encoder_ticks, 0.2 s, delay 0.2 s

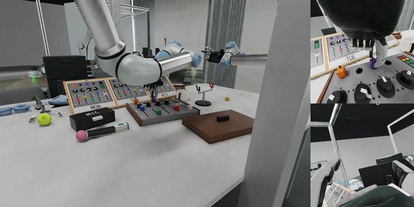R joints 85 -81 83 -190 -81 5, 771 -800 395, 59 71 37, 80 -53 -27, 94, tips 37 78 213, 34 190 206, 11 102 144, -14 105 142, -31 108 141. L joints -23 -167 -63 59 58 99, 589 -83 75, 0 -1 -100, 98 -20 0, 45, tips -31 93 213, -33 150 214, -14 98 148, 10 103 143, 26 109 141. Camera -361 557 398, 78 -54 -31, -57 -82 0
3020,1121,2998,-118,1124,2099,94,37,78,213,34,190,206,11,102,144,-14,105,142,-31,108,141,1787,150,1329,2719,2706,3177,45,-31,93,213,-33,150,214,-14,98,148,10,103,143,26,109,141

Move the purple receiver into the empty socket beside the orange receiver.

3020,1121,2998,-118,1124,2099,94,37,78,213,34,190,206,11,102,144,-14,105,142,-31,108,141,1791,152,1339,2710,2703,3176,47,-30,94,213,-33,150,214,-14,98,148,10,103,143,26,109,141
